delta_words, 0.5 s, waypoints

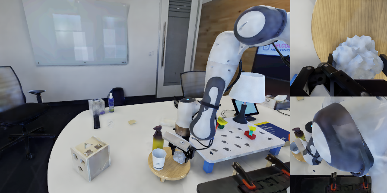R 206 592 659, 0 100 1, -72 -1 69, 77. Camera 662, 1 34 94, 100 -3 0

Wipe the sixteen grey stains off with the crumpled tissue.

R right 116 up 66 near 19 ccw 1 tipleft 1 close 40
